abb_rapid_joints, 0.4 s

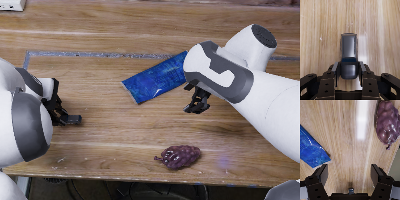R joints 13 0 0 -136 36 136 32, 485 -75 207, 0 42 -91, -100 2 1, 64. L joints 9 21 6 -132 -40 139 93, 481 324 54, 0 -40 -91, -100 -2 1, 27. Camera -17 18 1144, 46 2 -89, 4 -100 0
T_ROB_R: MoveAbsJ [12.8,0.2,-0.3,-136.1,35.9,136.4,32.4], vmax, fine, tool0;
T_ROB_R: g_MoveTo 63.7;
T_ROB_L: MoveAbsJ [8.8,21.1,6.4,-131.9,-40.4,138.6,93.1], vmax, fine, tool0;
T_ROB_L: g_MoveTo 27.4;

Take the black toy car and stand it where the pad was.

T_ROB_R: MoveAbsJ [12.4,-0.5,-0.4,-136.9,36.1,135.6,30.7], vmax, fine, tool0;
T_ROB_R: g_MoveTo 63.3;
T_ROB_L: MoveAbsJ [10.0,27.0,5.4,-128.2,-43.2,139.4,97.5], vmax, fine, tool0;
T_ROB_L: g_MoveTo 0.0;
